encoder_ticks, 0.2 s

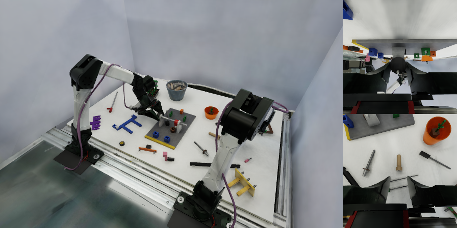R joints -15 113 77 -54 -53 -91, 373 -285 57, 20 78 -60, 97 -25 -1, 53. L joints -19 110 73 -44 29 -110, 334 75 67, -1 -51 -86, 100 -1 -1, 46. Camera -290 -340 692, 68 37 -63, 47 -88 -1
1876,3337,2923,1432,1440,1018,53,1835,3295,2883,1548,2380,793,46

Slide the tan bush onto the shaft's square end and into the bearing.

1880,3336,2925,1430,1431,1015,53,1831,3292,2878,1554,2381,794,1
